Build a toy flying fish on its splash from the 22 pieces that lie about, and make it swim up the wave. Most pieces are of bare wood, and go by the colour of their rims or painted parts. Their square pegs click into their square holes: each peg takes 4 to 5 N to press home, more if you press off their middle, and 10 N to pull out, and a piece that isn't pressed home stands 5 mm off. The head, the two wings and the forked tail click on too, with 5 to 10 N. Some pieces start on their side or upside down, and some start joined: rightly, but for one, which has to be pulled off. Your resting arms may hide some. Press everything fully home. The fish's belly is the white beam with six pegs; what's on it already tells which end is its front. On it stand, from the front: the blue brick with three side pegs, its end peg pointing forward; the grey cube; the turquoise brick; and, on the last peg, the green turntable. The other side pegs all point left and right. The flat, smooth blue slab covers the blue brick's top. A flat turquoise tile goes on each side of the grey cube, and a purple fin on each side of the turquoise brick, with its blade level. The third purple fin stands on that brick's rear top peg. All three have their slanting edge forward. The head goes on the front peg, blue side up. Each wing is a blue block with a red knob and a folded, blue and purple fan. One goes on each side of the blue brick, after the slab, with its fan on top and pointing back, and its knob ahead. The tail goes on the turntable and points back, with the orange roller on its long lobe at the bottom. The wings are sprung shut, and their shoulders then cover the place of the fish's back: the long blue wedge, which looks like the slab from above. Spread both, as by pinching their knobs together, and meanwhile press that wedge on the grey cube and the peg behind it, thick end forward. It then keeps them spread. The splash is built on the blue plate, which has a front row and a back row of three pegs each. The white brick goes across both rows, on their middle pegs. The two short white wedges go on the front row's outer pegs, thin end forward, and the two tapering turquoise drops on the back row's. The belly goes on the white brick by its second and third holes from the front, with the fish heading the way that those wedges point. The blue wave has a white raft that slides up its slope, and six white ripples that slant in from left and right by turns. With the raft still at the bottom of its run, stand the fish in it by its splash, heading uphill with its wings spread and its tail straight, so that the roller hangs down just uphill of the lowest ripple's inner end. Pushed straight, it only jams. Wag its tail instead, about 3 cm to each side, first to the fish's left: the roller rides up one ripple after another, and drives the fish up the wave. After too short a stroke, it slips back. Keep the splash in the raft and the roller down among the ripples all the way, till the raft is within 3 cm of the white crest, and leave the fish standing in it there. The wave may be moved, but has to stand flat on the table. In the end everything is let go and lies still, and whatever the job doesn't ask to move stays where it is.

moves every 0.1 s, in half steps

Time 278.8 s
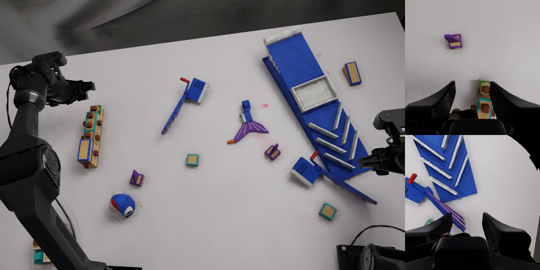C565 R584680306502599517600497505047 L389692372494593535598500518053

L441500566527480507500
L450510559523484508500
L455510554521488507500
L462504548519490507500
L466496543517492506500
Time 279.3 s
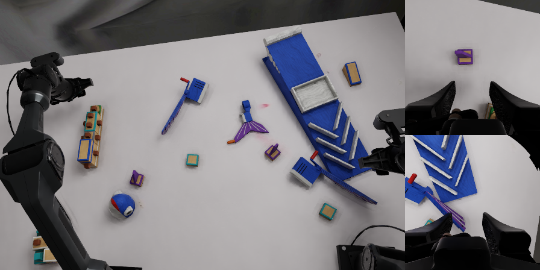C565 R584680306502599517600497505047 L383700380489591541596500526053

L471484534515494505500
L474482531515496505500
L475482529513496505500
L475484529513496505500
L476484527513496505500
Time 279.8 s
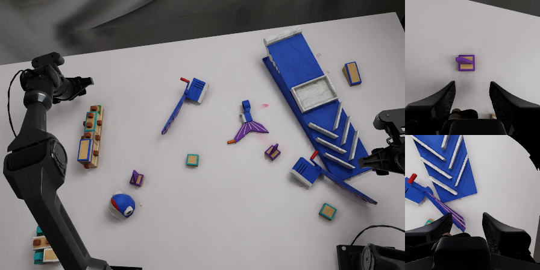C565 R584680306502599517600497505047 L382703383488590542596499528053

L476484526513496505500
L477484528513496505500
L478480526513496505500
L479476522513496505500
L481472519513496507500
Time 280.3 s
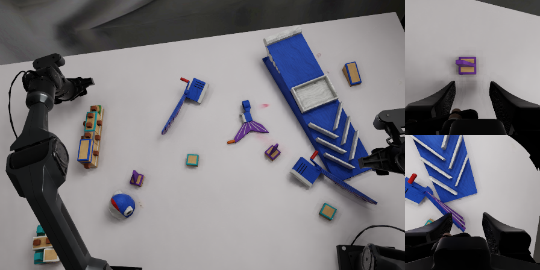C565 R584680306502599517600497505047 L381705385488589543596499529053

L481470517513498507500
L483470517511498506500
L484472516511498506500
L485472514511498504500
L483472513509498503500
L485470514509498503500
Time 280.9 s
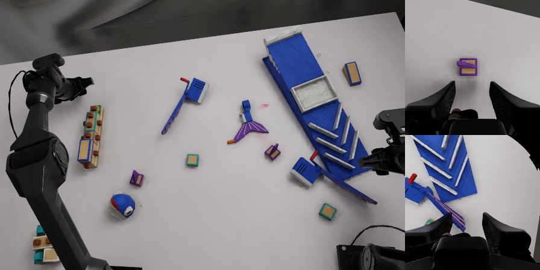C565 R584680306502599517600497505047 L381705385487589544596499529053

L484470516509498505500
L485470514509498505500
L485470514509498505500
L485472514509498503500
L483472513509498503500
L483472511509500503500
L485472514509500505500
L486472514509500505500
L486472514509498503500
L485472512509498503500
L485472512509498503500
L485472514509500505500
L485472514509500505500
L485472512509500505500
L485472512509498503500
L485472514509498503500
L485472514509500503500
L485472514509500505500
L487472512509500505500
L487472512509500503500
L485472514509498503500
L485472514509498505500
L487472512509498503500
L481478519511498506500
L474484525511498504500
L472492531511498504500
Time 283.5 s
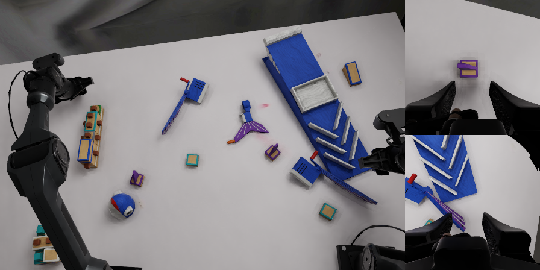C565 R584680306502599517600497505047 L380706386487589544595499530053

L476496532511498506500
L480490527511498506500
L481486525509498503500
L481484525511498504500
L481484525511498504500
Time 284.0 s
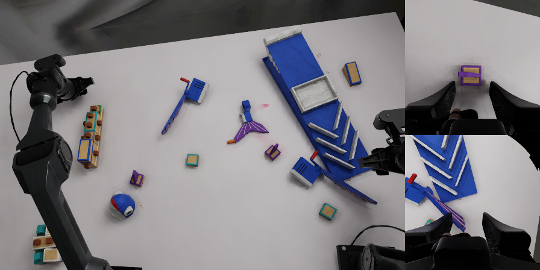C565 R584680306502599517600497505047 L378710388486588545595500530053

L483482519509500505500
L482482521509500505500
L482482521509500505500
L482480521509498503500
L483482517509498503500
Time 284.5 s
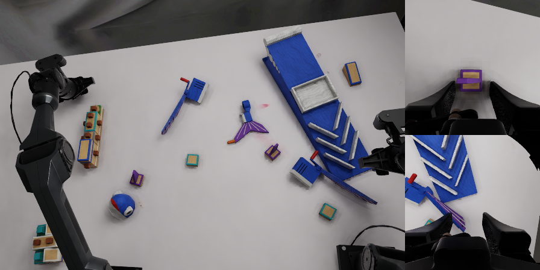C565 R584680306502599517600497505047 L378711390486588546595500530053

L485482514507498505500
L485482512507500505500
L483482511508498503500
L483482511508498503500
L485482512507500505500
L486482510507500505500
L486482510507500505500
L486482510508498503500
L486482510508498503500
L486482510508498503500
L486482510507500505500
L486482510507500505500
L488482511505500504500
L488482511506500502500
L490482509506500502500
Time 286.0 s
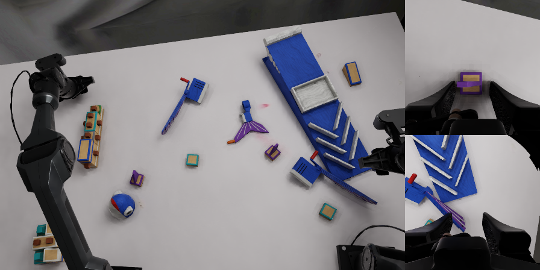C565 R584680306502599517600497505047 L377711391486587546595500530053

L491482507505500504500
L491482507506500502500
L491482507506500502500
L491482507505500504500
L491482507505500504500
L491482507506500502500
L489482507506498502500
L491482507506498502500
L491482507506500502500
L491482507505500504500
L490480509505500504500
L490480509505500504500
L488480509507500505500
L489480507506500502500
L489480507506500502500
L491480507505500504500
L491480507505500504500
L491480507505500504500
L489480507506500502500
L489480507506500502500
L491480507506500502500
L491480507505500504500
L491480507505500504500
L493480508506500502500
L493480508506500502500
L493482508506500502460
L493480508505500504460
L493480508505500504461
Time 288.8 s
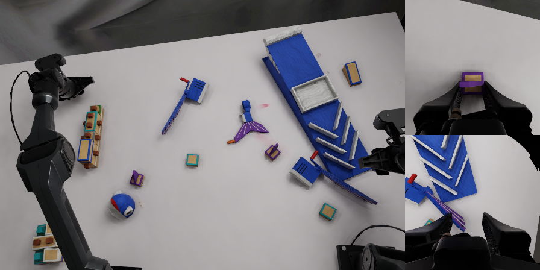C565 R584680306502599517600497505047 L377711391486587546595500531031

L493480508506500502470
L491482507506500502470
L491480507506500502470
L494468506
L496454505
L496442505
L496430505
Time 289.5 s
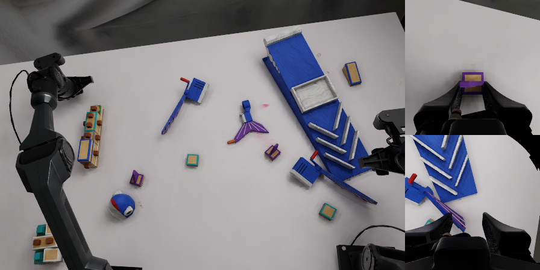C565 R584680306502599517600497505047 L377709391486588545595500530031

L508416503506504502490
L520408497505510504490
L535402491505516504490
L548402489506520502490
L560406487506524502490
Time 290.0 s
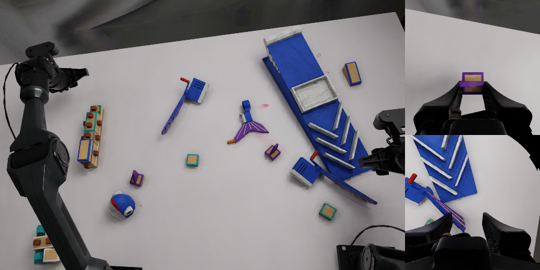C565 R584680306502599517600497505047 L381695388488588547597500523031

L545430493504518501490
L550436490504520501490
L557434484504522501490
L567428479504526501490
L553438489506520502490
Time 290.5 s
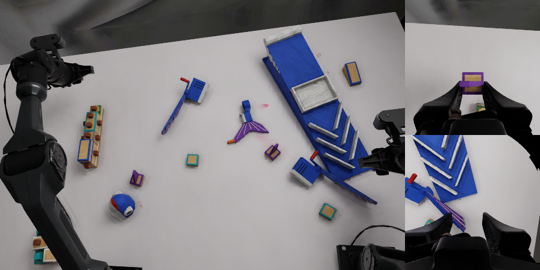C565 R584680306502599517600497505047 L391684385495588548600500509031

L558442486506522502490
L566448481504526501490
L578448477502530501490
L560454485504524499490
L564460482504526499490
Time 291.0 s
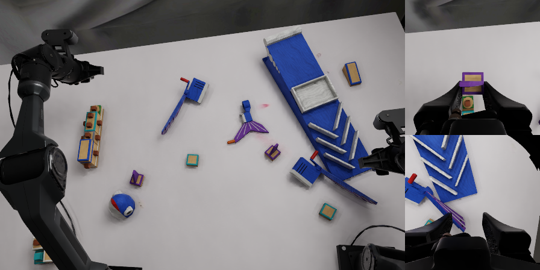C565 R584680306502599517600497505047 L403678381503588548600500493031

L569466478504528501490
L579468475504532501490
L588470474506534502490
L590472472506536500490
L585476475506534500490
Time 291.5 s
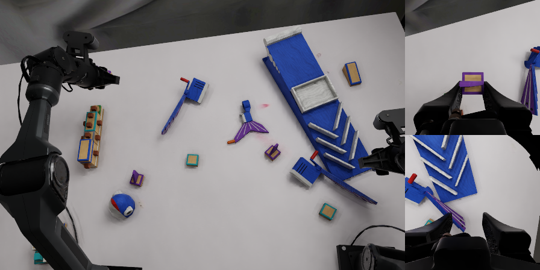C565 R584680306502599517600497505047 L418676374514588545596499471031

L586476477508534501490
L586478477508534501490
L584480479508532501490
L584484479508532501490
L586488477506534500490
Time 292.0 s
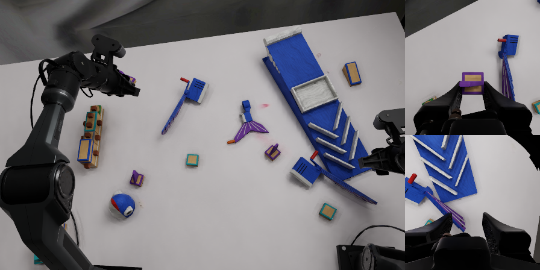C565 R584680306502599517600497505047 L433676368523588541588499452031

L585488477506534500490
L583496476507532498490
L583504474507532498490
L583508476507532498490
L558500486509522499490
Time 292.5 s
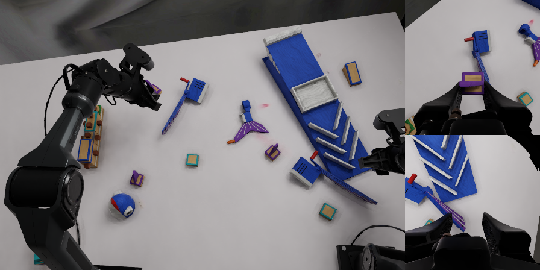C565 R584680306502599517600497505047 L451680361533588533573499432031

L555506488509522499490
L559518489506522500490
L569528484506526500490
L555520488505520498490
L551534488504520499490
